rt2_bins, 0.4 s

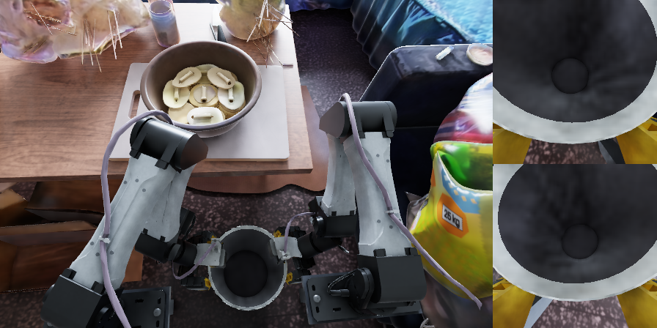R 102 -133 196, -16 60 -79, 99 13 -11, 93. L 103 69 192, -19 -57 -80, -98 14 13, 90. Camera 15 3 983, 45 -7 -89, -8 -100 4

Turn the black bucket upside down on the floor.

0 156 127 131 140 128 120 0 162 122 135 109 128 124 9
